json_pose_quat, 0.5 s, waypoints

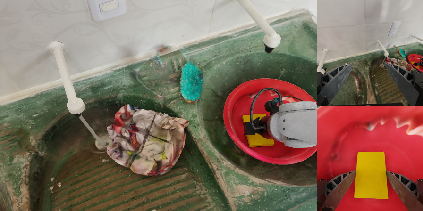R 372 -399 -105, 37 -12 -92, -32 -95 0, 72. L 357 288 335, 78 -25 -58, -29 -96 2, 83. Camera 114 36 729, 47 -19 -86, -37 -93 0
{"right": {"position": [0.372, -0.399, -0.105], "rotation": [0.030, 0.967, -0.158, 0.196], "gripper": 0.072}, "left": {"position": [0.357, 0.288, 0.335], "rotation": [0.078, 0.879, -0.126, 0.453], "gripper": 0.083}}

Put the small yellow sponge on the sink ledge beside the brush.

{"right": {"position": [0.373, -0.398, -0.080], "rotation": [0.031, 0.967, -0.159, 0.197], "gripper": 0.058}}
